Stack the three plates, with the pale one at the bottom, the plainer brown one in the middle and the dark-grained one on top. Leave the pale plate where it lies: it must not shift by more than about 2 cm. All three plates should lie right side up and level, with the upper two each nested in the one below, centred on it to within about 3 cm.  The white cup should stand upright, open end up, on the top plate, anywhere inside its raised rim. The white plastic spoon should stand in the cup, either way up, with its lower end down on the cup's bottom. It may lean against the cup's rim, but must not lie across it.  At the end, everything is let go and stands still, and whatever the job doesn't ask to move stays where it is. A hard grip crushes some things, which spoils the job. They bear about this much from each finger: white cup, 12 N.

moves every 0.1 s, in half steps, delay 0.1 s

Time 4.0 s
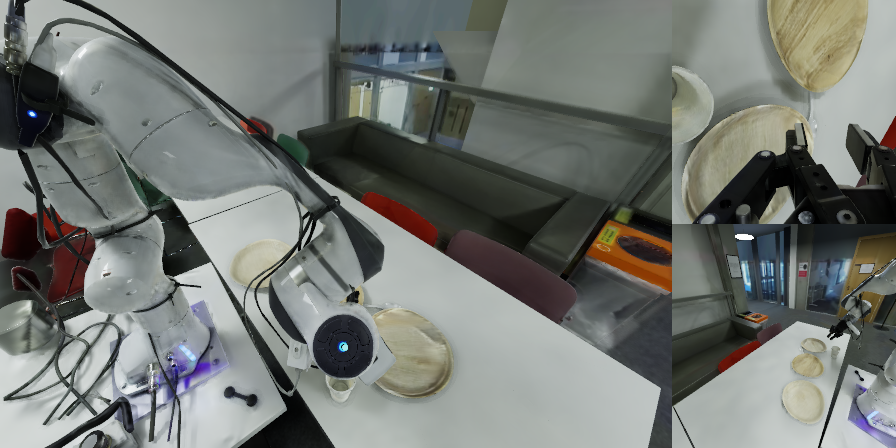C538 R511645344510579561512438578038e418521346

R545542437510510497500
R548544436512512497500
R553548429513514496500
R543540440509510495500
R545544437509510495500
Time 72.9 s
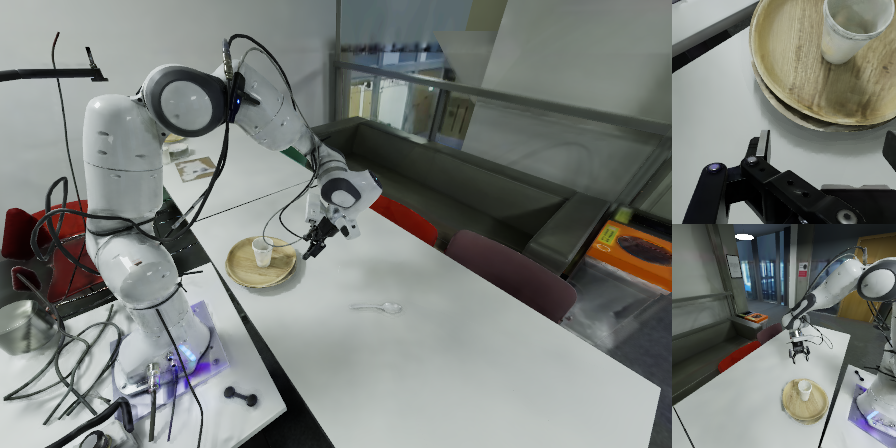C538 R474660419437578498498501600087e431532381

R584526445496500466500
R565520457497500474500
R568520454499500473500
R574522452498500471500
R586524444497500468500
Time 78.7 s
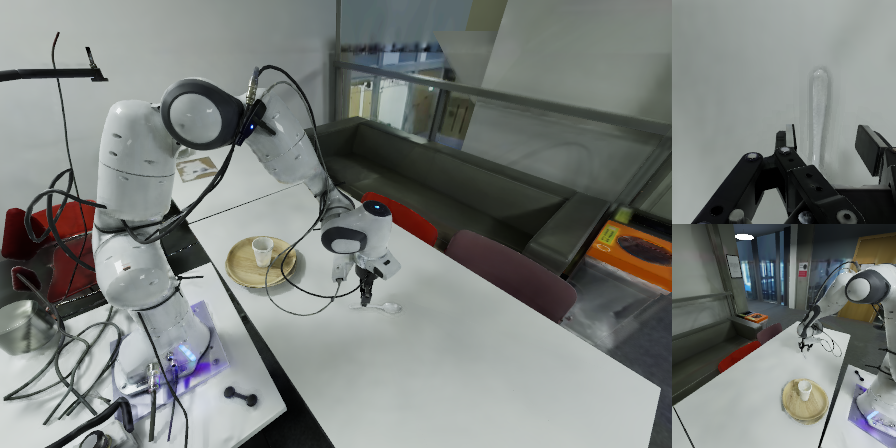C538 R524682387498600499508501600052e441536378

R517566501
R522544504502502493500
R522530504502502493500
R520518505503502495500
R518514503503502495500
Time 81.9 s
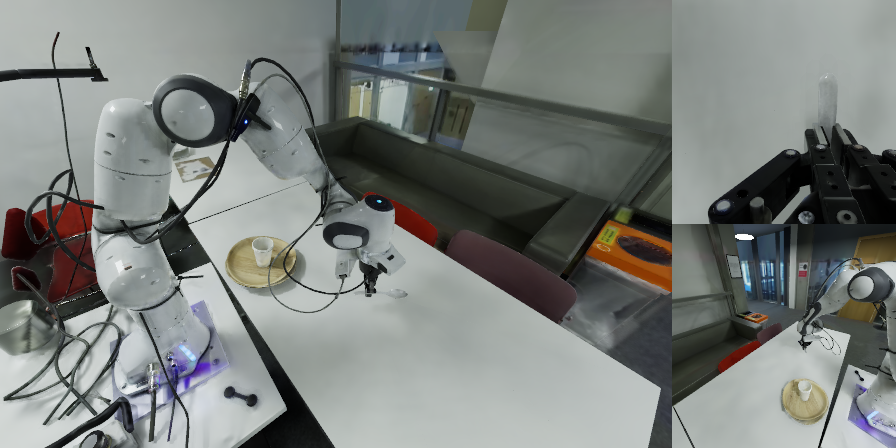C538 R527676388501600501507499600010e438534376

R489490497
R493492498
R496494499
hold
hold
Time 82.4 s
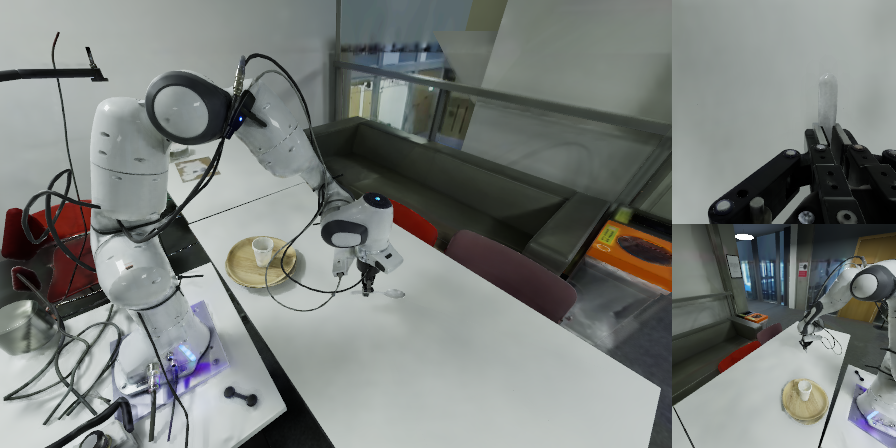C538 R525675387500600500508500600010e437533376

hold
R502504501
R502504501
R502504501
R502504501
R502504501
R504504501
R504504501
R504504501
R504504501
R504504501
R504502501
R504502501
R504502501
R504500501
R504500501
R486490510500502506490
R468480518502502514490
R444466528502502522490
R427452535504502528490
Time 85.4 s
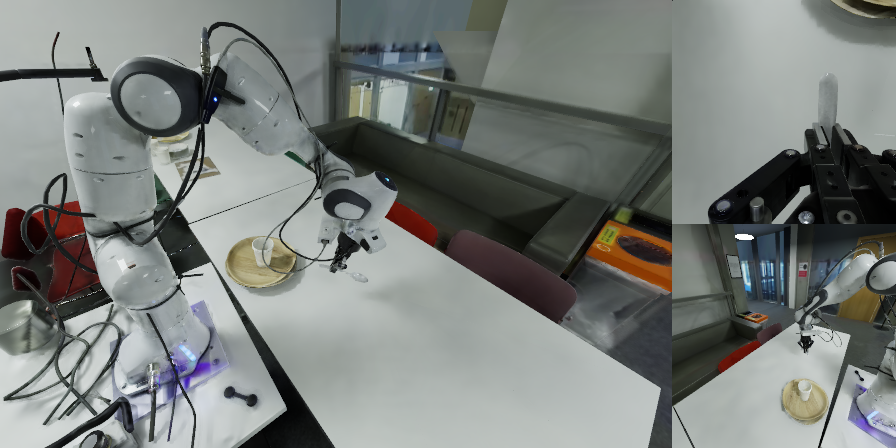C538 R498660400462592504509500600010e429527371

R423444536506506527490
R412440542507506531490
R431450536507506525490
R430448539507506525490
R425444542506508527490
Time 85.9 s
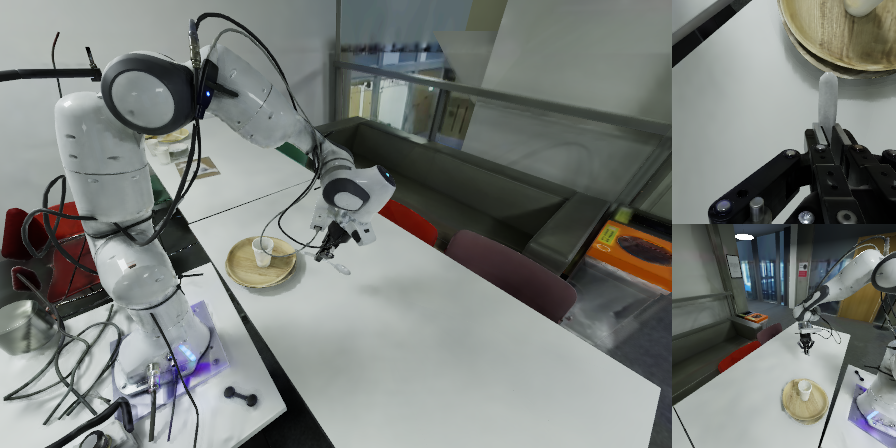C538 R486653404448585505509500600010e427526370

R414438547507508531490
R432448540505508526490
R430446541505506526490
R426444540506506527490
R415438545507508531490
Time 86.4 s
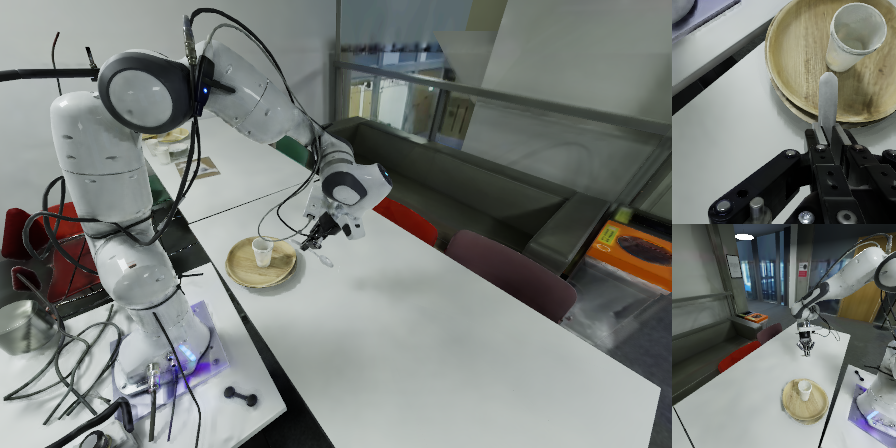C538 R474646410435576507511500599010e426526370

R434448538505506524490
R432446538505506526490
R426442540506506527490
R415436545505508532490
R434446538505508524490
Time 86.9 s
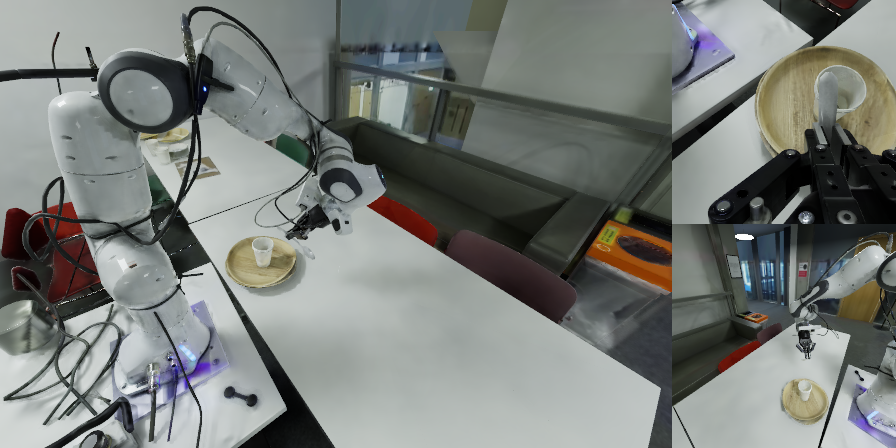C538 R462639416423564509512500599010e425525370

R430446539503508524490
R424442538504508528490
R412436542505508532490
R428448533505506524490
R426448533505506524490
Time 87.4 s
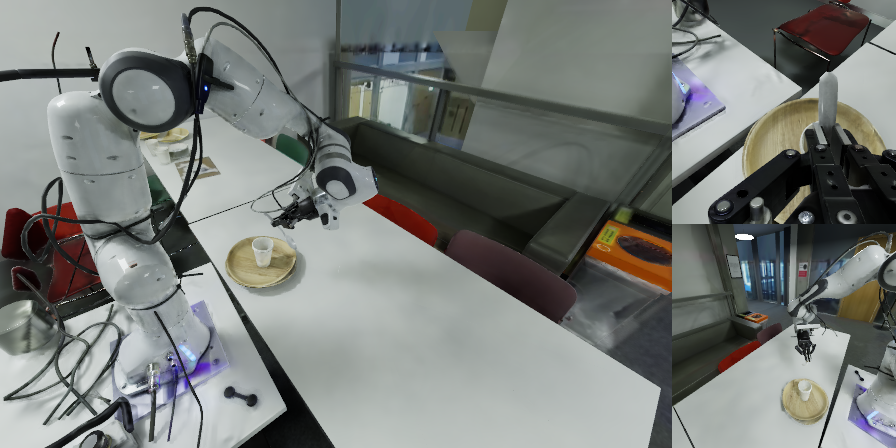C538 R450631422414550511513500599010e424525371

R421442535504506528490
R410436540505508532490
R409448538503508532490
R412464535502508530490
R436486524502508520490
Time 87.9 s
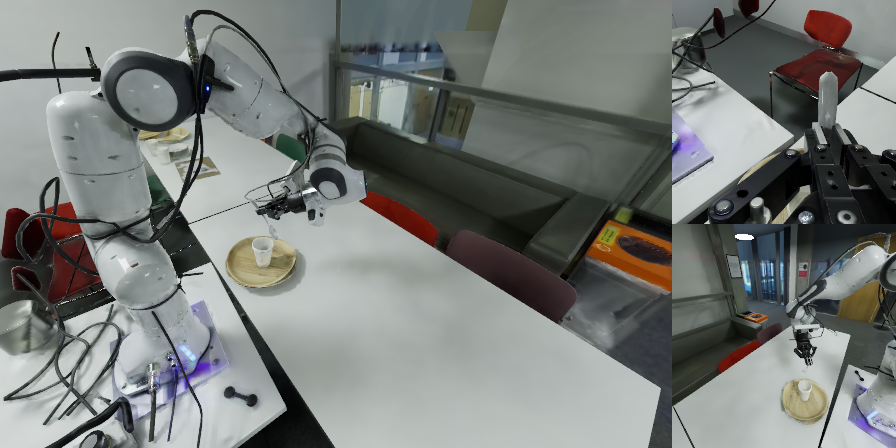C538 R439625427408536513514500599010e423525372

R459504516501506512490
R477532508500506508490
R486556510502506506490
R491582511503506503490
R491596511503506503490
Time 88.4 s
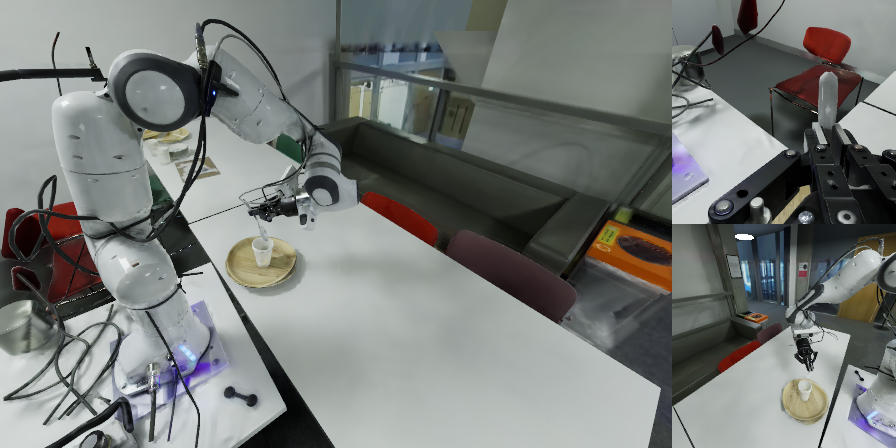C538 R433628429405529513514502599010e425527374

R491582511503506503490
R493574512505504503490
R496564514504504501490
R498554515504504499490
R500546515504506499490
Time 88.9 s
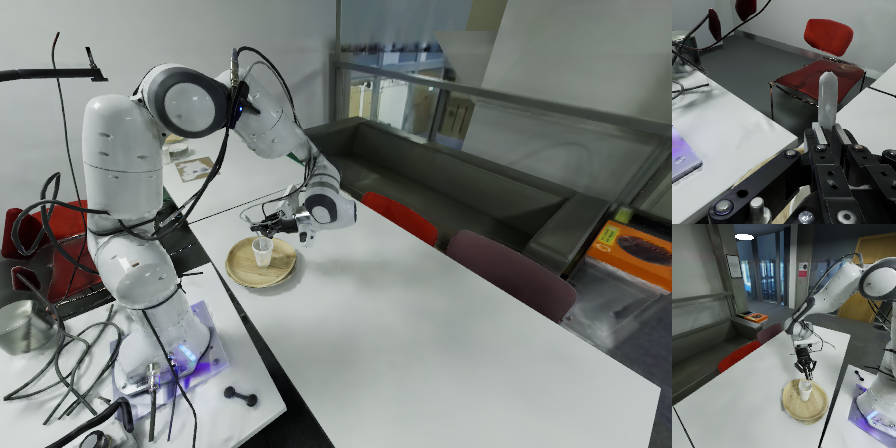C538 R431643428405528513514503599010e431532381

R501534516504506499490
R502528516506504498490
R502524516506504498490
R502522516504504499490
R502522516504504501490
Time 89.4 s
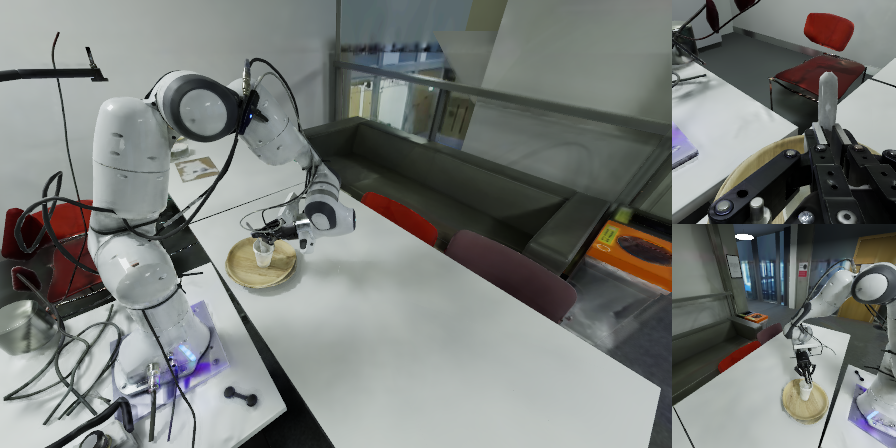C538 R431649428405528513515503599010e434535384

R502522516504504501490
R502522516504506499490
R502518516504506499490
R500510515504506499490
R500504515504504499490
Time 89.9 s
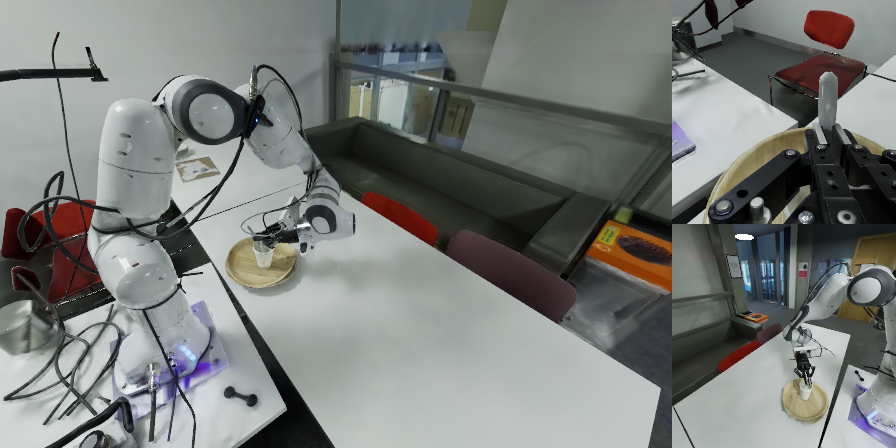C538 R431653429405527513515503599010e435537386

R502502514504504499490
R502500514504504499490
R502502514504504499490
R501502512504504499490
R500500508
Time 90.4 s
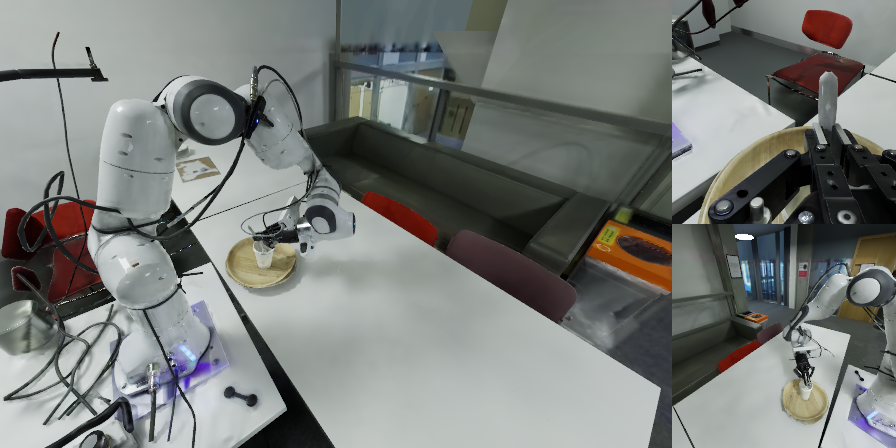C538 R431653430405528514515502599010e436537386

hold
hold
hold
hold
hold
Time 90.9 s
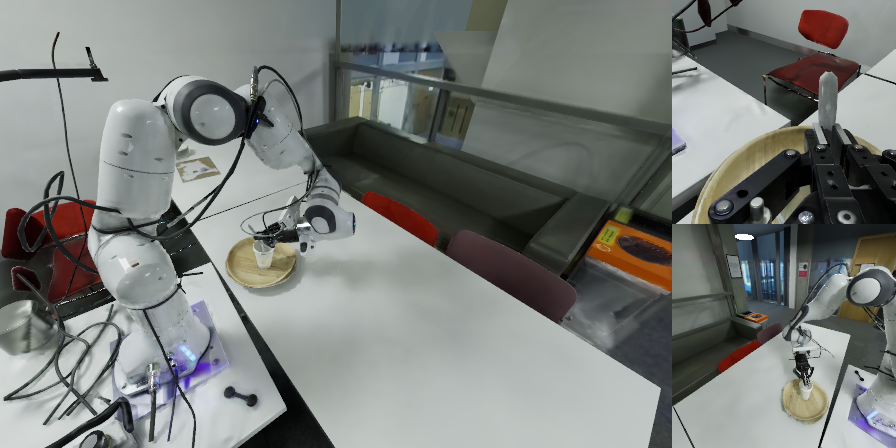C538 R432653431405528515516501599010e436537386

hold
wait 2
R498500499500500500535
R498500499500500500535
R498500499500500500535
R498500499500500500525
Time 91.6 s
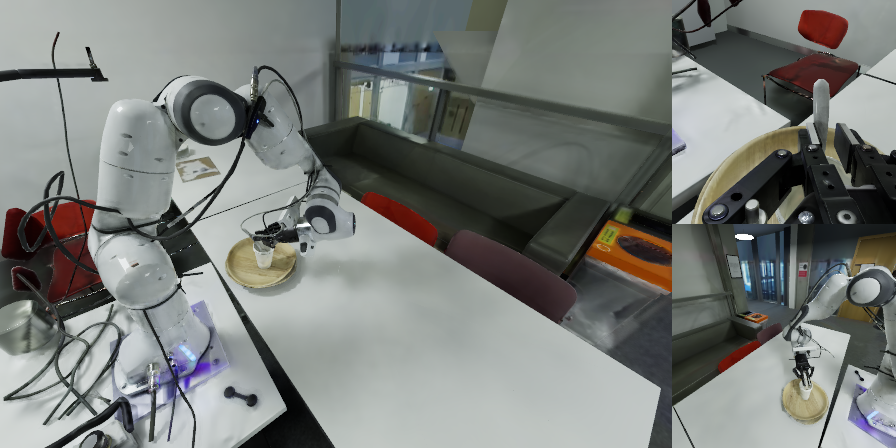C538 R432653431405528516516501599024e436537386

R499500498500500500517
R499500498500500500508
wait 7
R516494498
R534490495
R561482489
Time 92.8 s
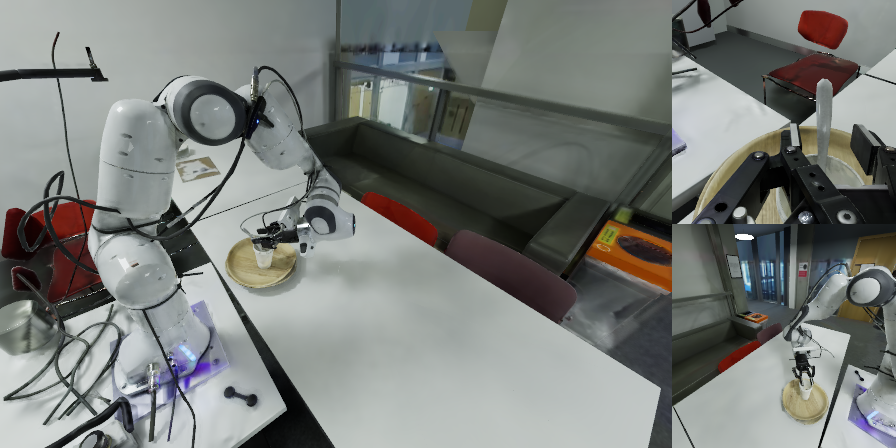C538 R432653430405528516517501599045e436537385

R583472485
R570474484
R571456480497494503540
R569440478495492505540
R561416481493492506540
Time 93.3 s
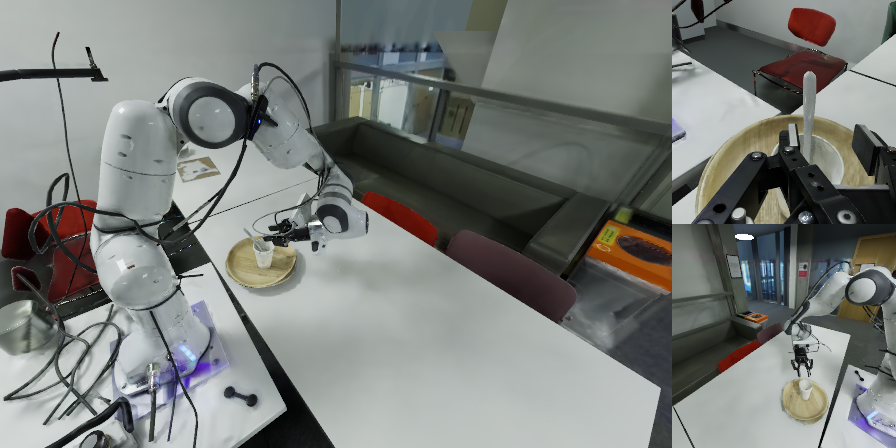C538 R443649430406529520520497598052e438537383

R553398481493492504531
R539404483490492503522
R528414482490492501514
R516440483490492501506
R508462483492494500500
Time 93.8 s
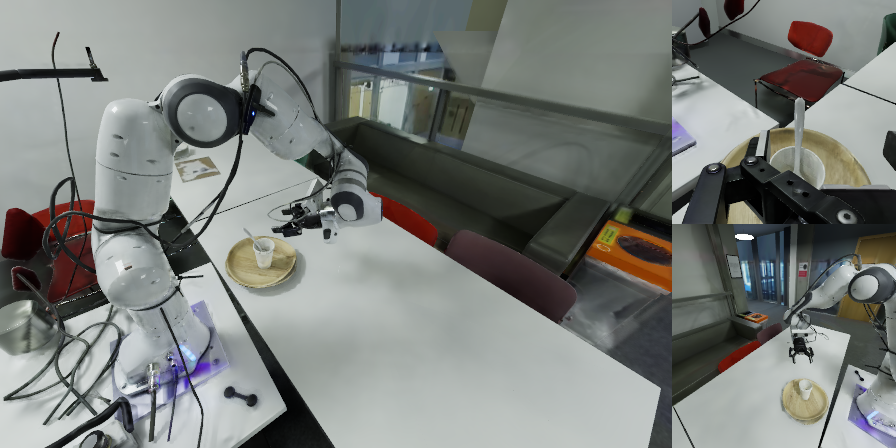C538 R451635429406528519519497598087e438535380

R503478482492494502500
R501486483490494503500
R501488483490494503500
R501488483490494503500
R502490487492494502500
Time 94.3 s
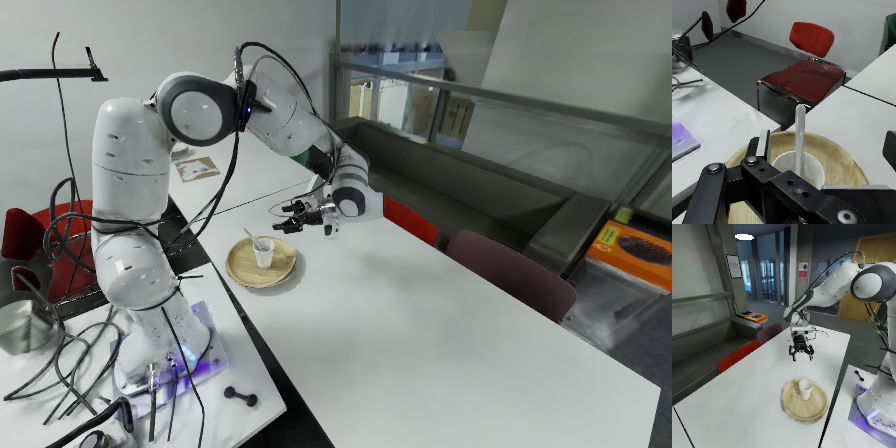C538 R451632428406528518518498598087e437534379

R502492493496496501500
R501496498
hold
hold
hold
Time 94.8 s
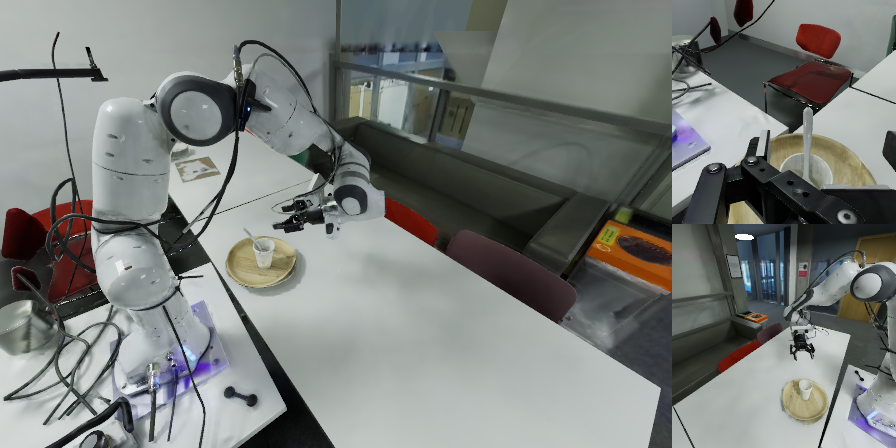C538 R452631427405527516517501599087e437534379

hold
hold
hold
hold
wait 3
R488502503498500492460
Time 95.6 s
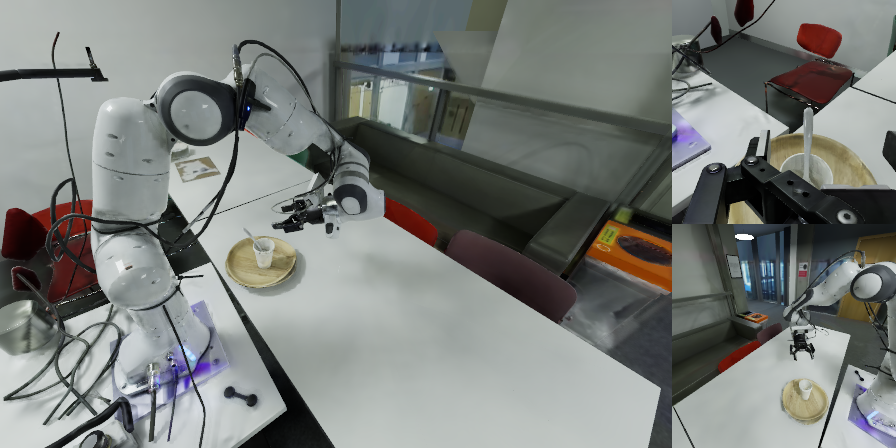C538 R451631427405528516516501599087e436534379

R476500505498500484460
R452500507493502469460
R429496508492502457460
R410488507490504444460
R397480504491504440460
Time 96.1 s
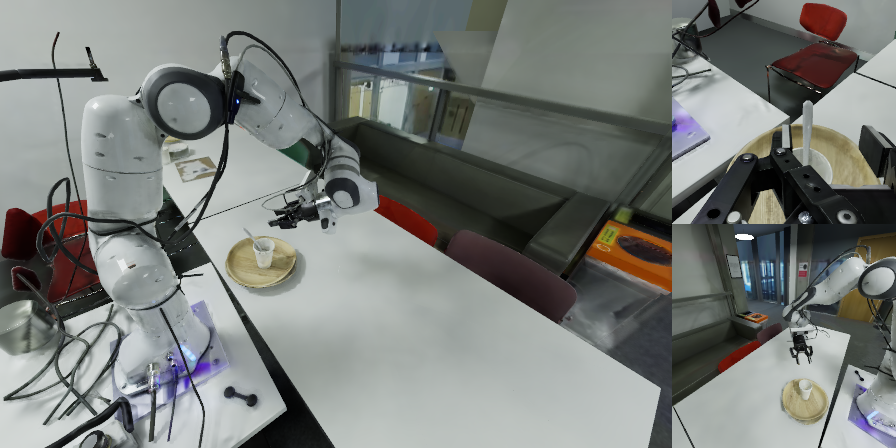C538 R448633429409538513515502599052e430530376

R392478502492504436460
R389482498492506436461
R390486494492506436470
R394492493494506435479
R402498491494506435488
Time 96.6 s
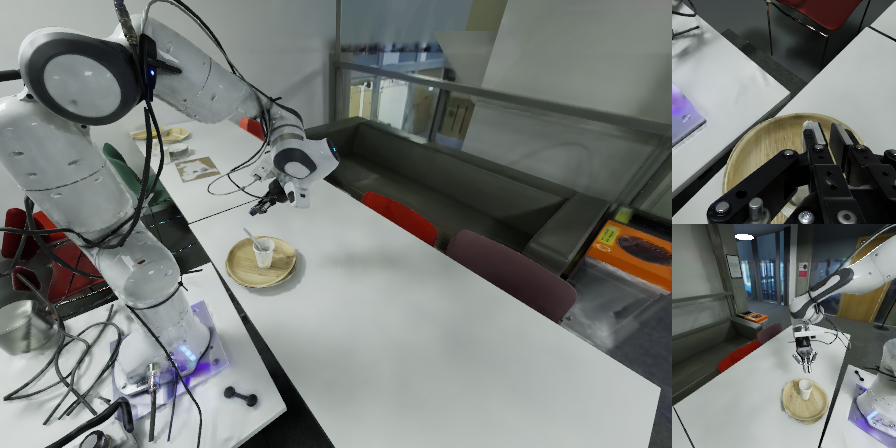C538 R431630432427568509515503599007e405519359

R410504490494506435500
R420512489494506435500
R428520489494506435500
R437528489494508435500
R445534489494508435500
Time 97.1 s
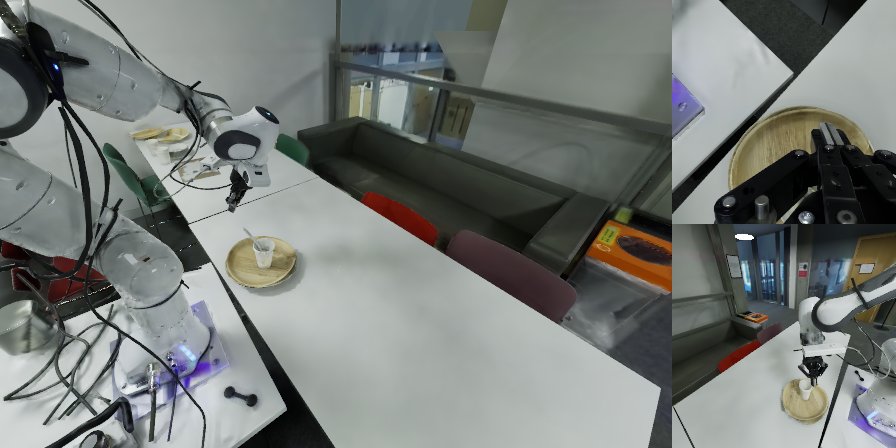C538 R414630434456590504516504599000e385519340

R456542490494506435500
R464548491494506435500
R471556492496504435500
R477562494497504437500
R484568494495504437500
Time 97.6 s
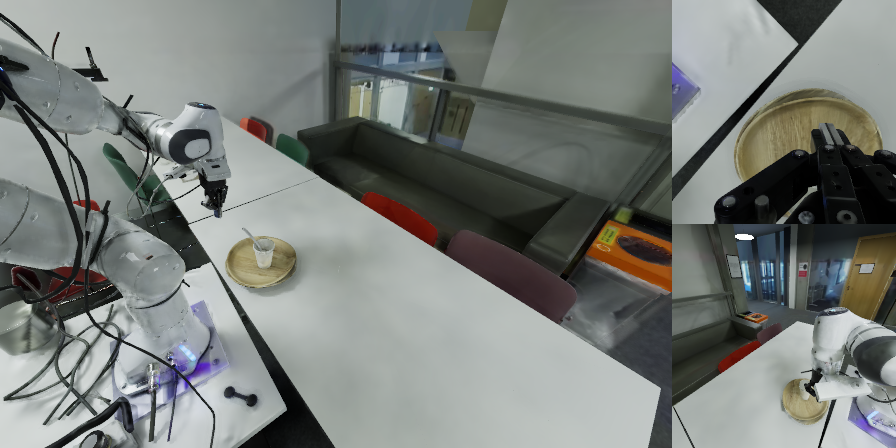C538 R403637434492600498518504598000e373524332

R488574495495504437500
R495578497495504439500
R501580502495502445500
R503568503497502459500
R504560505497502468500
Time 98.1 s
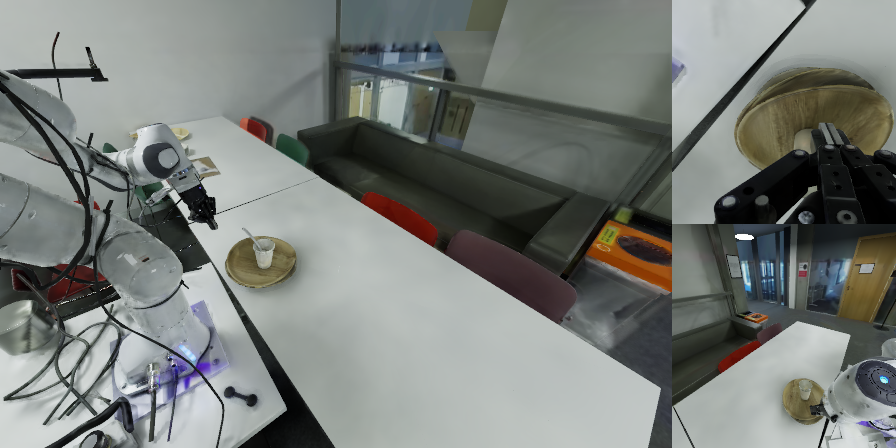C538 R399649433530595493519501598000e364526336

R503550510497502474500
R499544513498502478500
R498538513497502482500
R497534511498502486500
R497524511500500492500e483506536
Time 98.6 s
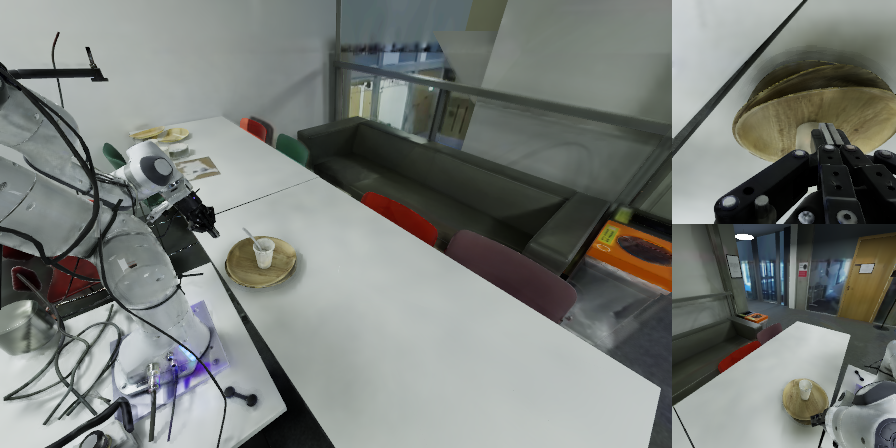C538 R399657433546588490520500598000e360526345

R498522509500500492500e482508532
R498522509500500492500
R500524508499500488500
R500526508499500488500
R500520506500500492500
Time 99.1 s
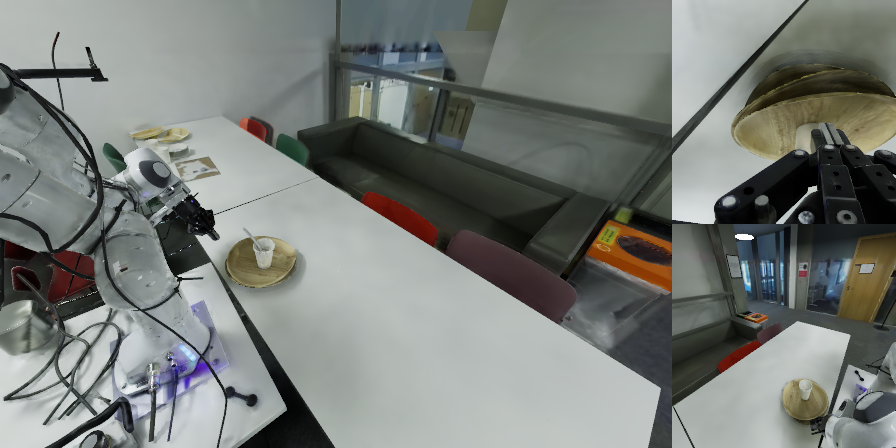C538 R398660433551585489521500598000e357528349

R500514506
R502510506
R504508505
R503508503
R503508503
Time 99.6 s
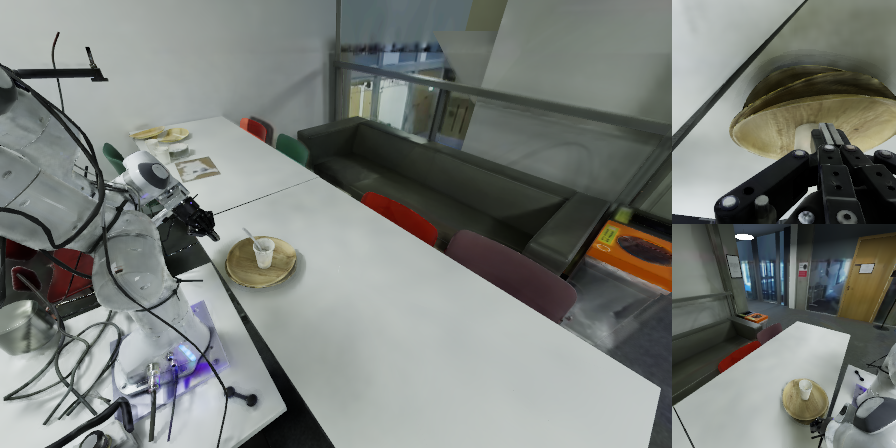C538 R398661433553584489521500598000e356528351

R501508504
R499506504
R499504502
hold
hold
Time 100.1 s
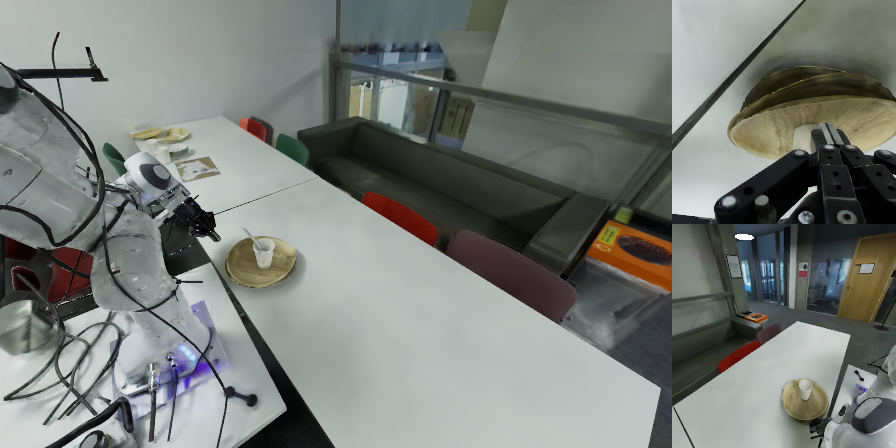C538 R398662434554584489521500598000e355529353

hold
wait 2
R510518497
R517534495
R527554492
R534568486
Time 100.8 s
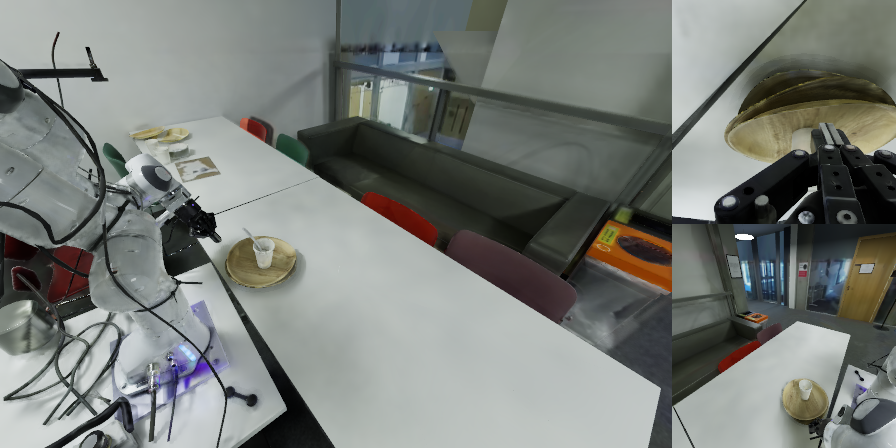C538 R399665434554584490520499598000e355529355

R534562486
R532552487
R528536490
R524528491
R524522491
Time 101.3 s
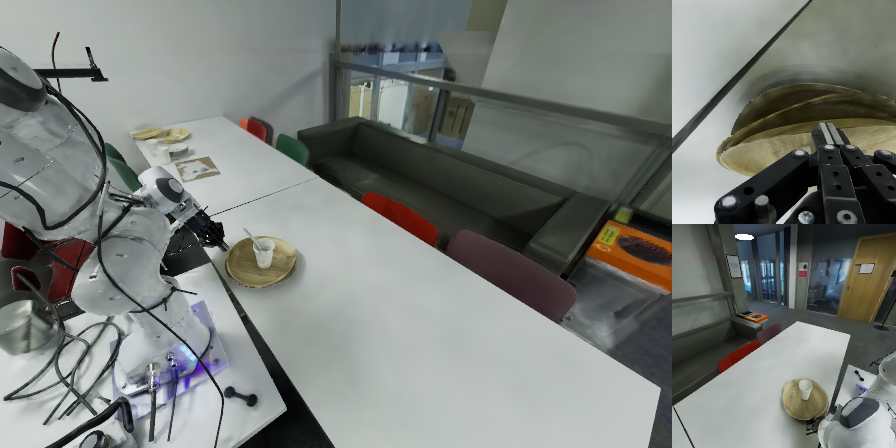C538 R404674433553584489521500598000e354531365

R524520491
R529520492
R531520491
R527514492
R525508493
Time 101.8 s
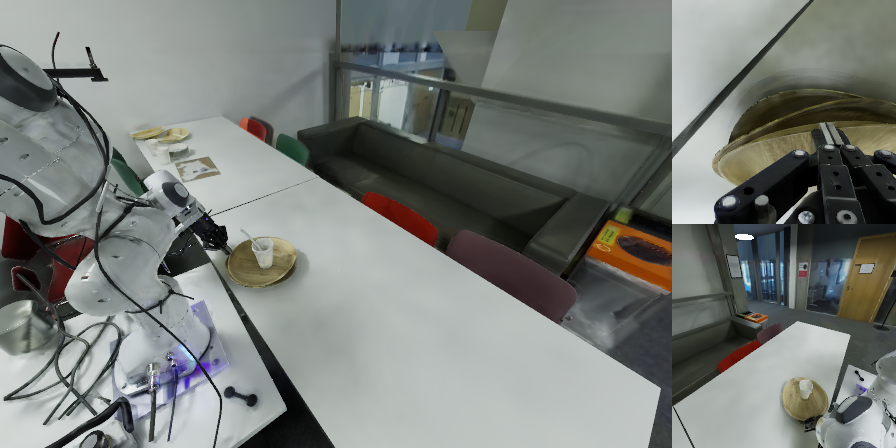C538 R406678433551585489522500598000e354532369

R521502494498496494500
R517502495498496494500
R512492497498496494500
R506482498498496494500
R494464500498496494500
R484448501
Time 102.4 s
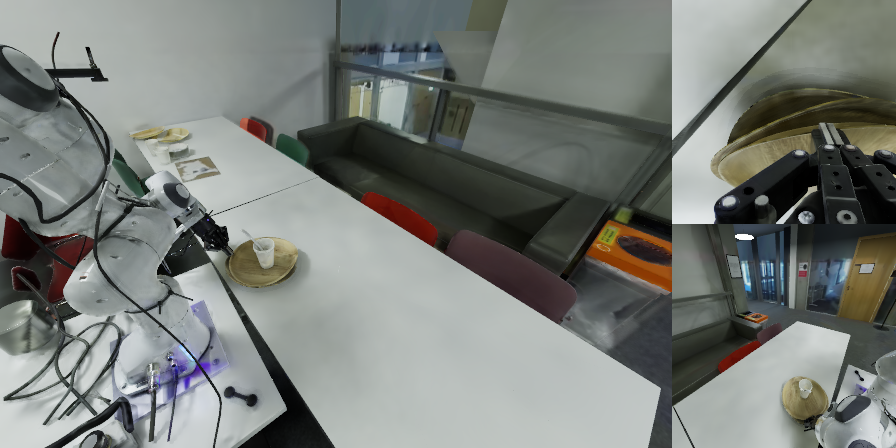C538 R406678433552585489521499598000e354532369

R470432498
R460422497
R458426497
R459434495
R473456493
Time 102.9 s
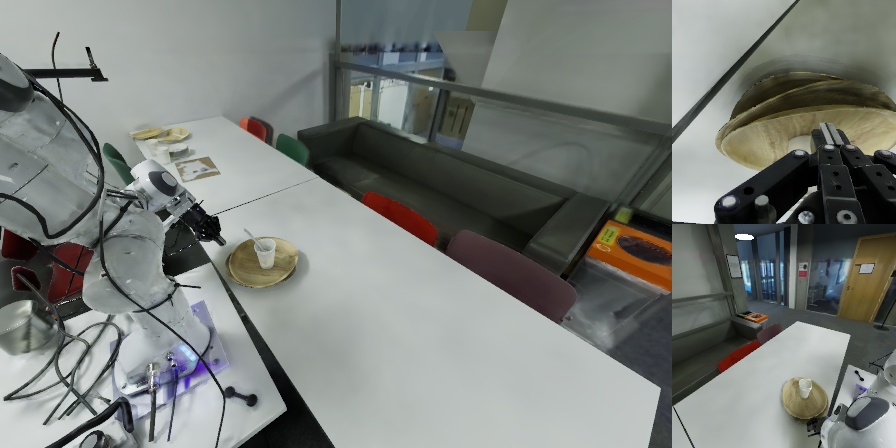C538 R401667435554584492519498598000e355529358

R487474489496504501500
R495486489497504503500e497502482
R499490488494506502500
R498492486494504502500
R498492486494504502500
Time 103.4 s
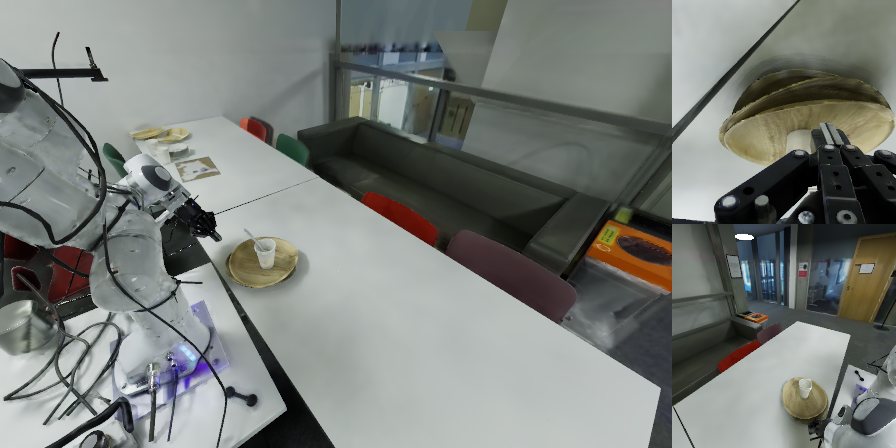C538 R398663435554584492519498598000e356528354

R497492490
R499492496
R500494500
R502496501
hold
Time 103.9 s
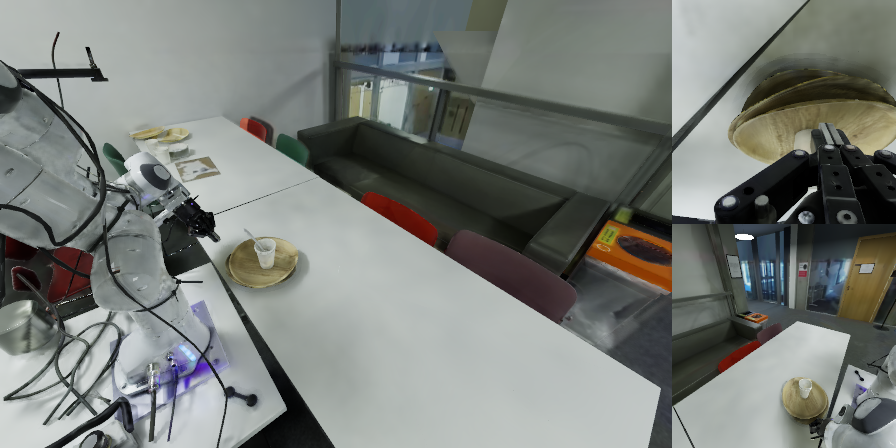C538 R398663434553584489521500598000e356528353

hold
hold
hold
hold
R498506494498496507500
R499512488495492512500
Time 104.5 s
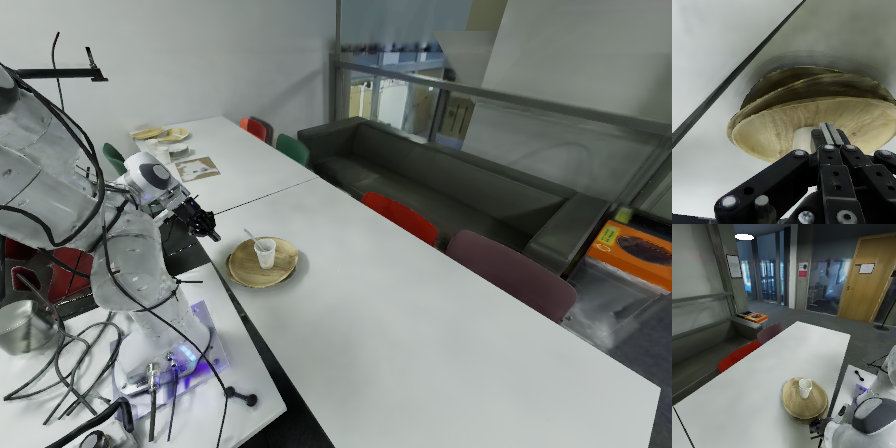C538 R398662434554584489520500598000e356528352

R496520480491488519500
R494530471487484529500
R491540467485480535500
R488546464484478540500
R485550463483478542500
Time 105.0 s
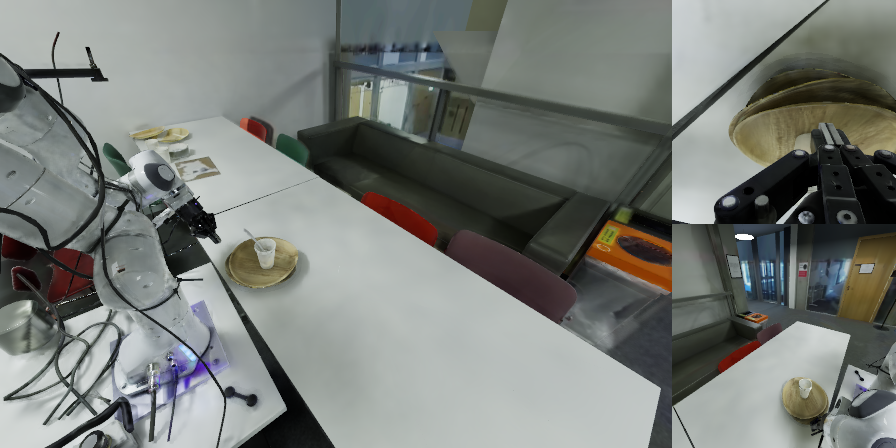C538 R399663431546588487511508599000e360526352

R483550461483478542500
R481550462483478542500
R481548462485478542500
R483548463484478540500
R485548463484478538500
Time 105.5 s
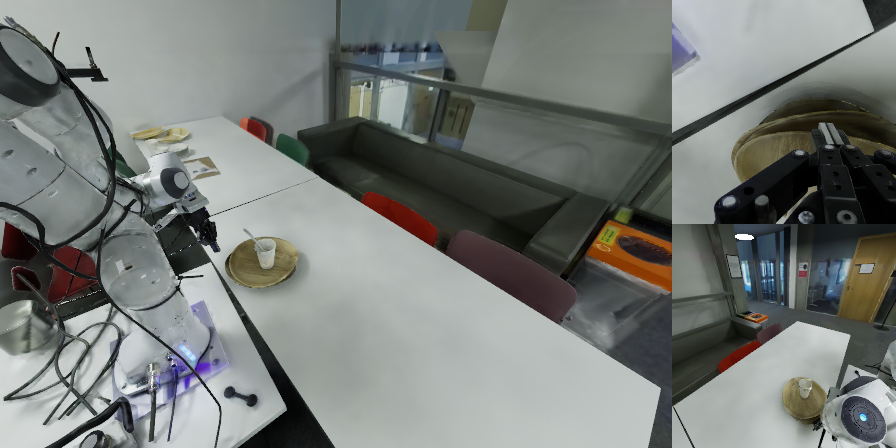C538 R398669426528594482494520598000e372522356

R491554467487480535500
R494562473488484532500
R501568481493490525500
R512570490496494516500
R512560497499498513500
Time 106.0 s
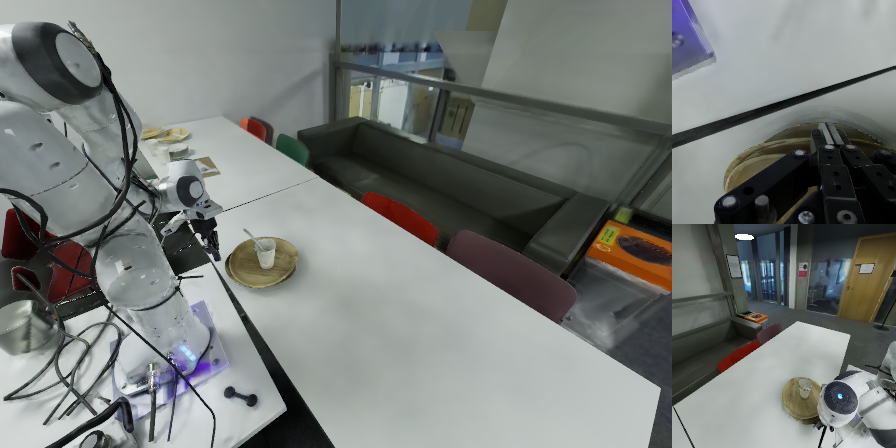C538 R400675421516596476479527594000e383520364

R501550502501502512500
R494538508501504512500
R498528513502504508500
R499524513504504505500
R503524512504504505500
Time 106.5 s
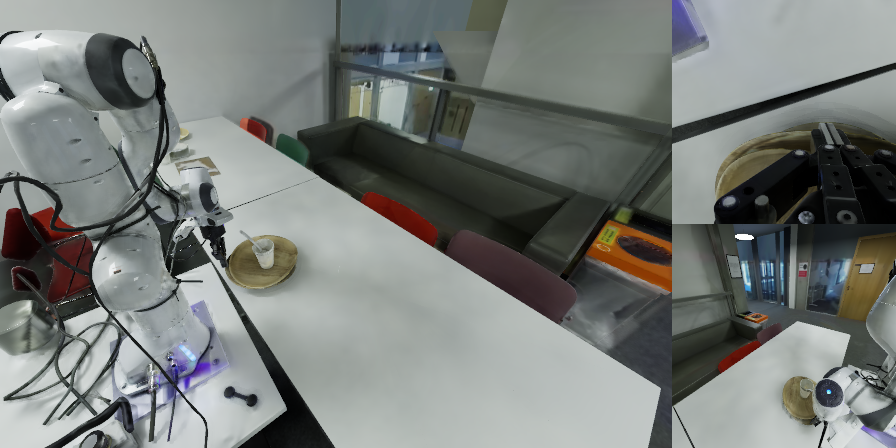C538 R404681421513596475477528593000e398521373

R498520507504504505500
R493518504504504505500
R491514505503504503500
R490512503
R475506499
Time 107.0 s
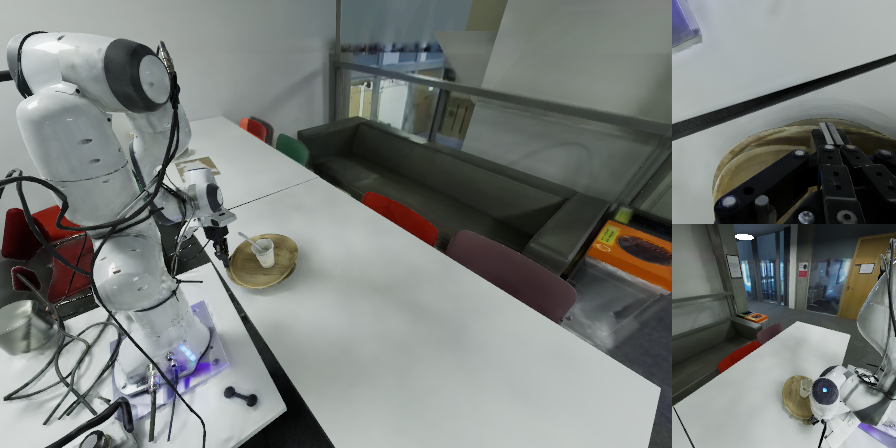C538 R405683422512596475478528593000e402522375

R461502494
R455470494
R456438492
R466398499506502492540e284494347
R479366508510502478540e270508305
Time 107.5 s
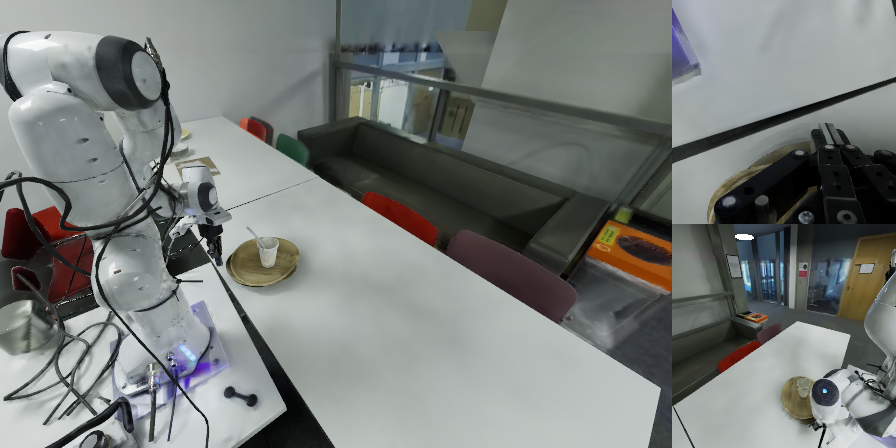C538 R397680422505596473480527594001e396521371

R484350523517504466540
R485344535521506459540
R490370530519508463540
R493398521515512473540
R500440508508512483540
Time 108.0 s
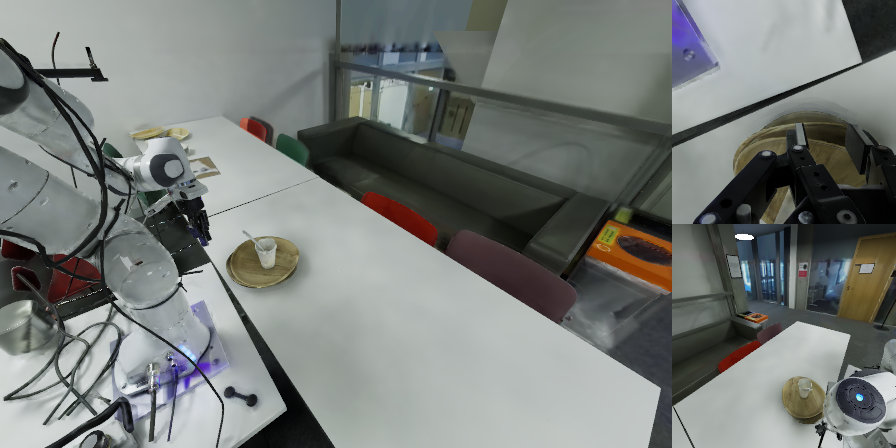C538 R391657427520596481486522596041e367523345

R504470499504510493540
R505492495499510498534
R502500491498508501525
R502502491498508501516
R500502492498506501508
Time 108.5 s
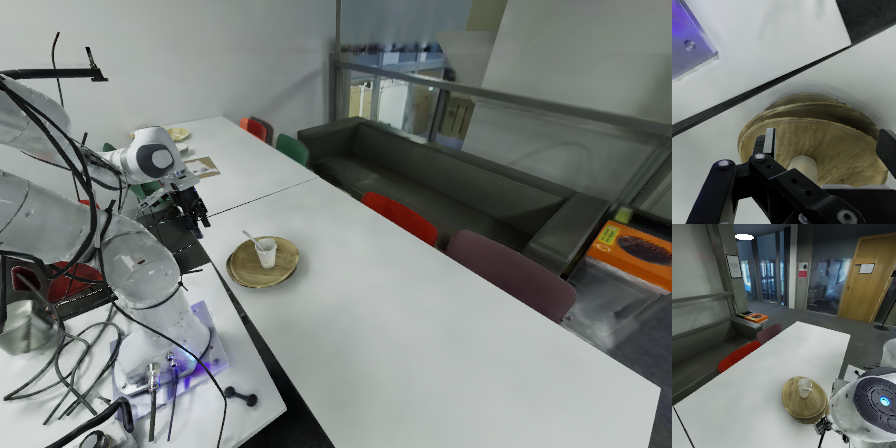C538 R392651428525595483489520597083e362527337

R500502494
R501502496
hold
hold
hold
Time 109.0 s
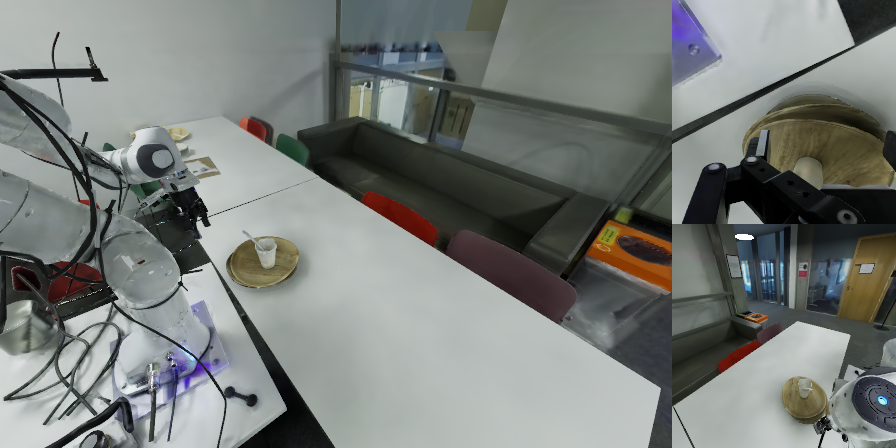C538 R392651428524595482492520598087e362527338

hold
hold
hold
hold
hold
